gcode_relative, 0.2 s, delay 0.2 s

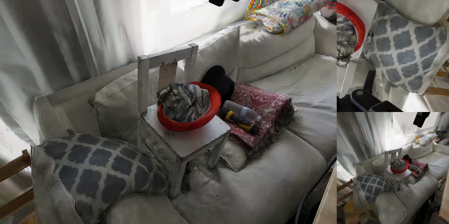R 442 222 724, 22 22 -95, -20 96 18, 88. Camera 250 559 828, 53 -51 -67, -73 -68 -6

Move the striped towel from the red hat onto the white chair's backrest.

G91 G1 X28.3 Y-7.5 Z-16.7 A1.6 B2.1 C-14.3 S88.2
